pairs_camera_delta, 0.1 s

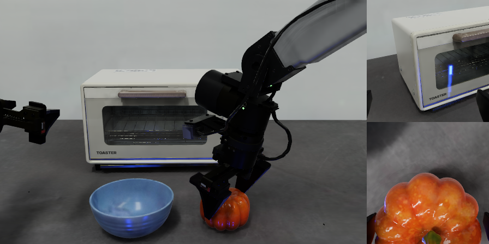R 69 135 623, -19 88 43, 63 -23 74, 86. L -249 -20 613, 36 -19 91, 93 17 -33, 88. Camera 339, 0 -96 -28

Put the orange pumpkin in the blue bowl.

R: grip=-3 | L: position x=+0 y=+0 z=+0 grip=-4
